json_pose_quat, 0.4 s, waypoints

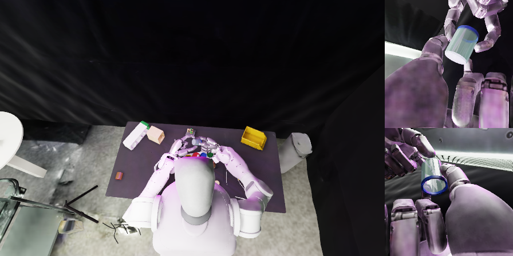R 449 -4 224, -27 79 55, -66 -57 50, 37, tips -46 -73 199, -46 -122 200, -25 -78 97, -4 -80 91, 14 -84 82. L 442 19 235, 24 -97 -7, 96 23 14, 50, tips -48 73 195, -47 134 196, -22 83 95, -3 85 90, 15 90 78. Camera -93 -1 1357, 50 3 -87, 4 -100 -1
{"right": {"position": [0.449, -0.004, 0.224], "rotation": [0.264, -0.278, 0.384, 0.840], "gripper": 0.037, "thumb": [-0.046, -0.073, 0.199], "index": [-0.046, -0.122, 0.200], "middle": [-0.025, -0.078, 0.097], "ring": [-0.004, -0.080, 0.091], "little": [0.014, -0.084, 0.082]}, "left": {"position": [0.442, 0.019, 0.235], "rotation": [0.565, 0.491, 0.542, -0.383], "gripper": 0.050, "thumb": [-0.048, 0.073, 0.195], "index": [-0.047, 0.134, 0.196], "middle": [-0.022, 0.083, 0.095], "ring": [-0.003, 0.085, 0.090], "little": [0.015, 0.090, 0.078]}}

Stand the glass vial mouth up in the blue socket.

{"right": {"rotation": [0.263, -0.278, 0.384, 0.840], "gripper": 0.021, "little": [0.014, -0.085, 0.082]}, "left": {"position": [0.417, 0.126, 0.242], "rotation": [0.563, 0.490, 0.544, -0.384], "gripper": 0.054, "thumb": [-0.047, 0.073, 0.195]}}
